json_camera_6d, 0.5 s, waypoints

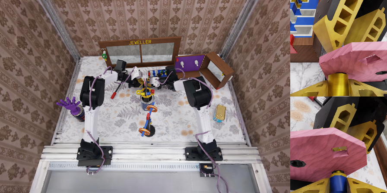R 20 -98 1087, -91 1 41, -5 -99 -10, 15. L -24 -97 1092, 86 20 47, 9 85 -52, 18. Camera 947, -4 -50 -86
{"right": {"position": [0.020, -0.098, 1.087], "rotation": [-0.404, 0.112, -0.908, -0.052, -0.994, -0.100], "gripper": 0.015}, "left": {"position": [-0.024, -0.097, 1.092], "rotation": [0.506, -0.493, -0.708, 0.093, 0.847, -0.523], "gripper": 0.018}}

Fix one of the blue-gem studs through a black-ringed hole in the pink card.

{"right": {"position": [0.024, -0.094, 1.093], "rotation": [-0.407, 0.084, -0.910, -0.054, -0.996, -0.067], "gripper": 0.000}, "left": {"position": [-0.026, -0.093, 1.099], "rotation": [0.488, -0.491, -0.722, 0.078, 0.848, -0.524], "gripper": 0.000}}
